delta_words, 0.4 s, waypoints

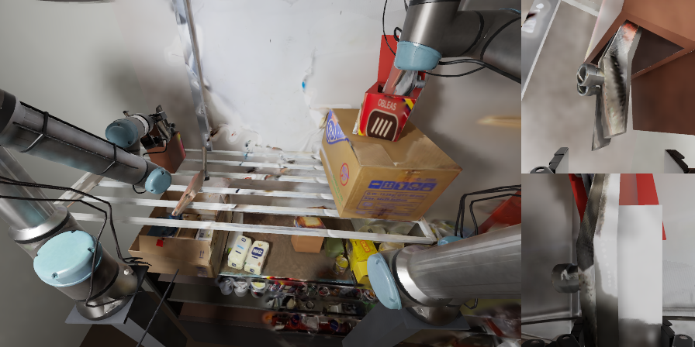R 435 0 713, 51 12 85, -86 -2 51, 66. L -458 397 825, -19 30 94, -94 22 -26, 87. Camera 679, -1 65 76, 100 1 0

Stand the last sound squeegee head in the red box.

R right 23 up 2 away 13 tipaway 1 cw 3 tipright 1 close 41 L right 0 open 1
